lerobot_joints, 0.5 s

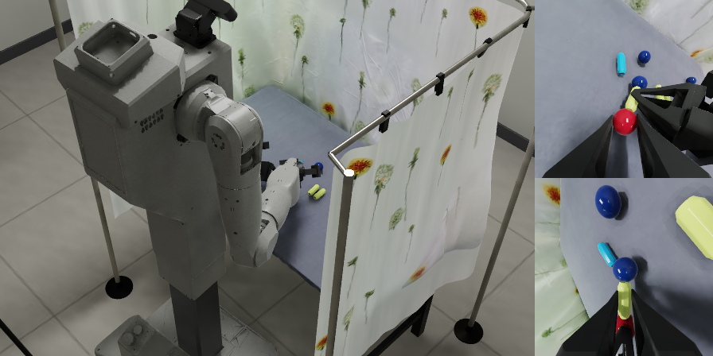R joints 4 -8 23 83 -87 -23 -32, 494 1 40, 48 46 -75, -50 -57 -66, 18. L joints -11 17 -31 -91 52 15 -18, 454 33 47, 68 -34 -65, 2 -88 47, 33. Torso joints -127. Base. Head 0 57. Camera -997 -1182 1989, 53 45 -72, 65 -76 0
{"right_j1.pos": 4.3, "right_j2.pos": -7.5, "right_j3.pos": 22.9, "right_j4.pos": 83.2, "right_j5.pos": -86.5, "right_j6.pos": -23.3, "right_j7.pos": -32.5, "right_grip.pos": 20, "left_j1.pos": -10.9, "left_j2.pos": 16.7, "left_j3.pos": -30.6, "left_j4.pos": -90.6, "left_j5.pos": 51.9, "left_j6.pos": 15.0, "left_j7.pos": -18.2, "left_grip.pos": 37, "t1.pos": -127.0, "forward.pos": 0.0, "left.pos": 0.0, "turn_left.pos": 0.0, "pan.pos": 0.0, "tilt.pos": 56.9}

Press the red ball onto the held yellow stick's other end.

{"right_j1.pos": 4.3, "right_j2.pos": -7.5, "right_j3.pos": 22.8, "right_j4.pos": 83.2, "right_j5.pos": -86.5, "right_j6.pos": -23.4, "right_j7.pos": -32.4, "right_grip.pos": 19, "left_j1.pos": -10.7, "left_j2.pos": 16.6, "left_j3.pos": -30.6, "left_j4.pos": -90.9, "left_j5.pos": 51.9, "left_j6.pos": 15.4, "left_j7.pos": -18.6, "left_grip.pos": 20, "t1.pos": -127.0, "forward.pos": -0.1, "left.pos": 0.0, "turn_left.pos": 0.0, "pan.pos": 0.0, "tilt.pos": 56.9}
